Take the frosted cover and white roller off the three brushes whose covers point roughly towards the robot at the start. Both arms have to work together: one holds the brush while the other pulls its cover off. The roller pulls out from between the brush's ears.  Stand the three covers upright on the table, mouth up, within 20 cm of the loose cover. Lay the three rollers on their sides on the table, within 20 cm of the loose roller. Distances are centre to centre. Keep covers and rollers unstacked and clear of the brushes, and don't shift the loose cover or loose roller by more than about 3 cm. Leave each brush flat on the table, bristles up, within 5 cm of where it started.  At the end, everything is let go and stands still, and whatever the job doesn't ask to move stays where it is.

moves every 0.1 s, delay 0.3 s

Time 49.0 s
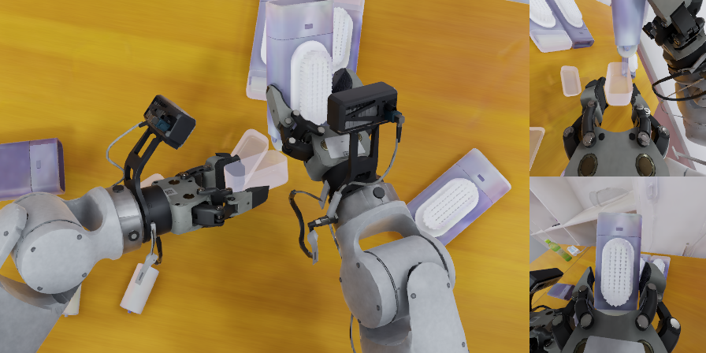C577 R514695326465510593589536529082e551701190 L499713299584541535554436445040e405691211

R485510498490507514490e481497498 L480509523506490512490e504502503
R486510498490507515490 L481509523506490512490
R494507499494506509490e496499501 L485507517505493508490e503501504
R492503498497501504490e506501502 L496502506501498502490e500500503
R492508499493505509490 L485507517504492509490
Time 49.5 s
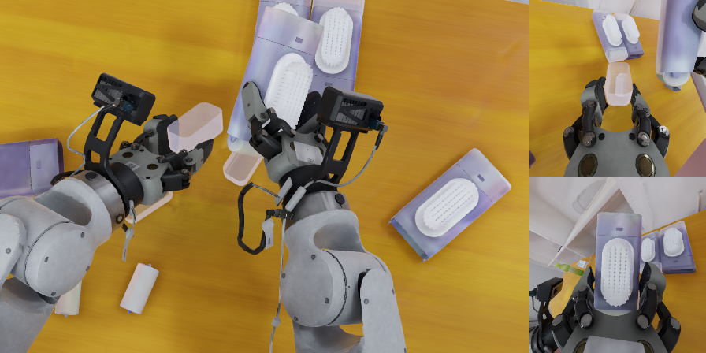C577 R508703326480522595573568500082e535700188 L480720317554555564584468457040e403691210

R494507500494505509490e494498503 L484507518505492509490e504502506
R492502499497502504490e505501504 L496503506502498503490e502501503
Re515503505 Le500500501
R492507499494505508490 L484507517504492509490
R493507499494505509490e493498502 L484507518504492509490e505502508
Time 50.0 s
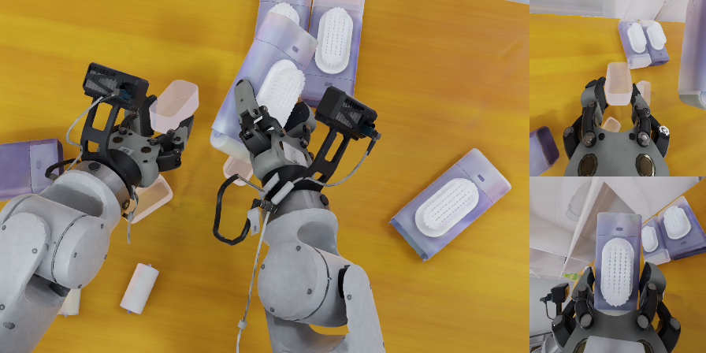C577 R505705325483527595563577489082e533699189 L475722323543555572590479463040e405691212

R493503499497501505490e503500503 L496503507502498503490e503501504
Re513503505 Le500500500
R494507499494505507490 L488516514503494506490
R493506499495505507490e494498503 L488517514503494506490e507503506
R492502499498501504490e504500504 L497510505500498503490e503501503
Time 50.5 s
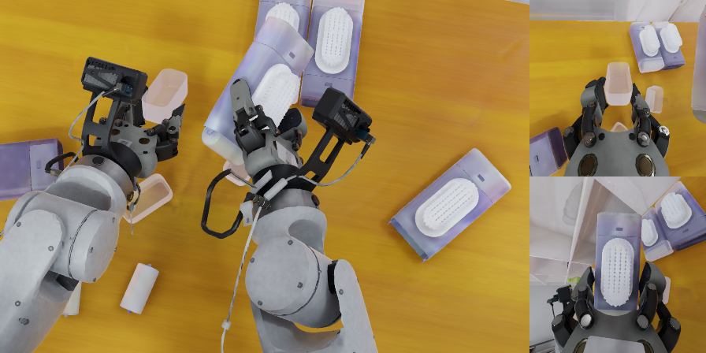C577 R503707325485531594556581482082e534699191 L471724327534555577594487468040e406692214

Re513502505 Le500500501
R495507500494505507490 L489515514503494506490
R494506499494505507490e492498503 L488515514503494506490e509503506
R490505499495504508490 L497526508500498503490
R496503500497502504490e500500503 L501516504e505501503
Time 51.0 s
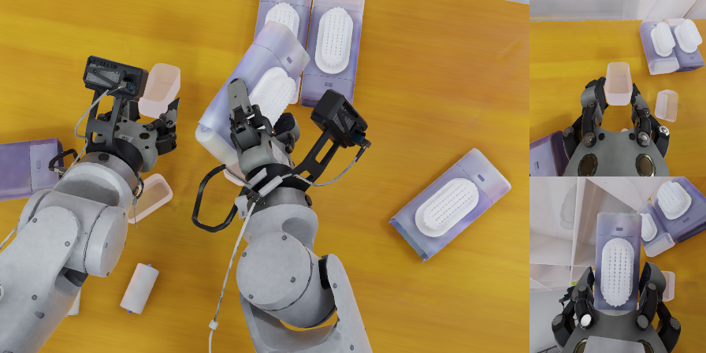C577 R502710325489537592546584472082e535699193 L467730333522553582597497475040e409693215

R497502499e506501504 L500511500e502501501
R497503500498502504490 L500516504
R498503500498502503490 L500522504
R497502499 L499524501
R499501499 L501510501
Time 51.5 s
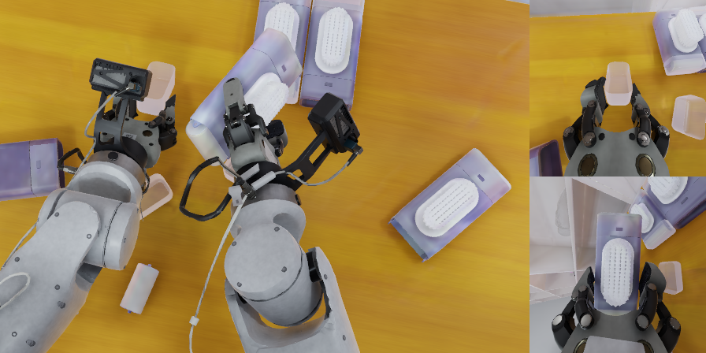C577 R499711325489541591538586466082e533698194 L467737335520553582597500477040e412694217

L500503500
hold
hold
hold
L500500500500500500520
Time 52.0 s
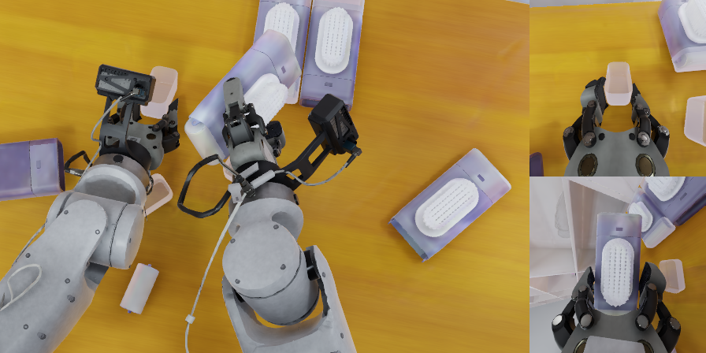C577 R498712325489542590535586464082e532698194 L466744336520553582597500477040e414694218

L500500500500500500520
L500500500500500500517
hold
hold
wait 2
L499484497
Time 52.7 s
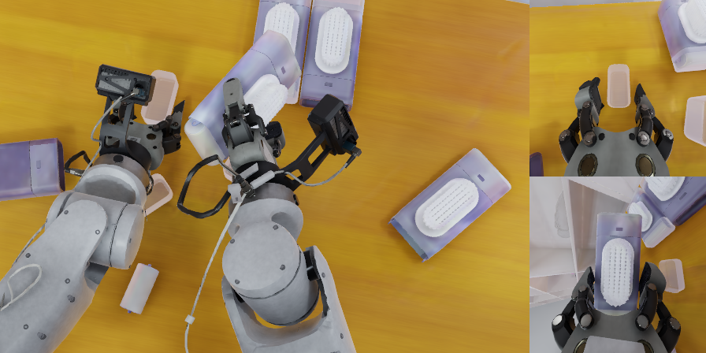C577 R498712325489542590535586464082e532698194 L467744336520553582597500477057e413694217

L498467494
L500451484503502495488
L501445474505505490488
L503457460507508482492
Re508501504 L505470453508510476500
Re509502504 L503481447507511475500
R502499501 L502480449508511476500
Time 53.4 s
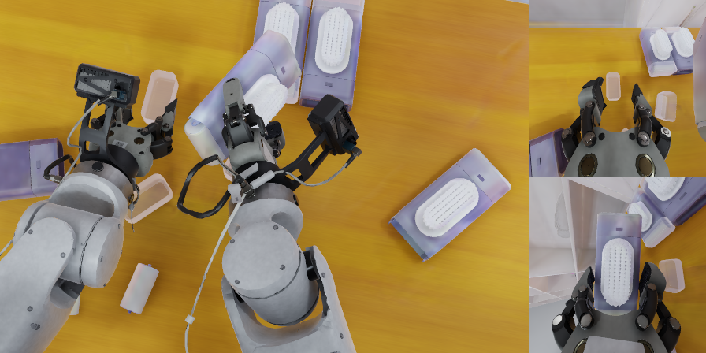C577 R498712325489542590535586464082e532698194 L468723328530546583595489471047e406692210

L510482459507509479500e498488464
L519485470505507483500e507496477
L524489490502503490500
L525496504
Re506501503 L517497507
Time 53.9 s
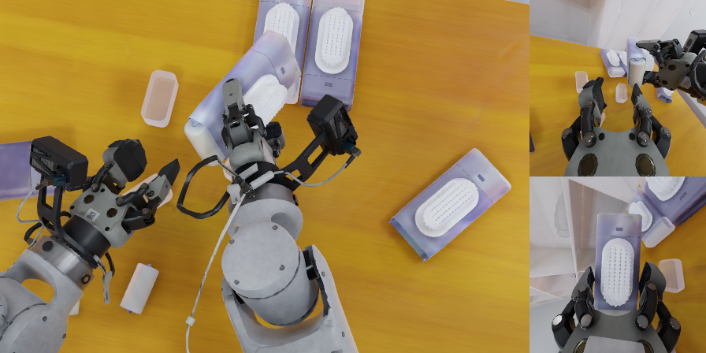C577 R498712325489542590536586464082e534698195 L473710305560515578575457450046e398685189

Re506501503 L506498503
hold
hold
hold
L505508502
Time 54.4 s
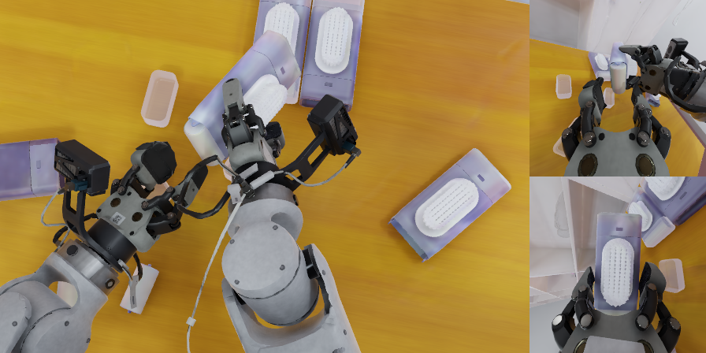C577 R498712325489542590536586464082e535699195 L481708305563511577572453448046e403687189

L512515503
L515515504
L513512506
L510507508
L508503509
L504500506501500500460
